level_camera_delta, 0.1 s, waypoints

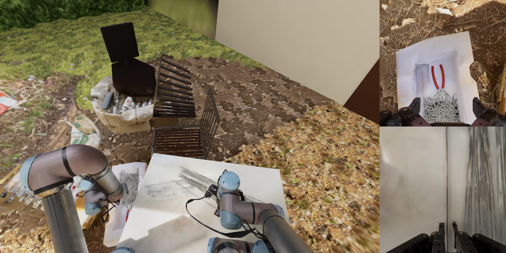R 154 958 354, 0 100 1, 55 -1 83, 15. L -525 1219 491, 13 99 4, -99 12 3, 88. Camera 974, 0 71 71, 100 1 0

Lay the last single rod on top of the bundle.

R499501498500500500485 L500500500500500500500
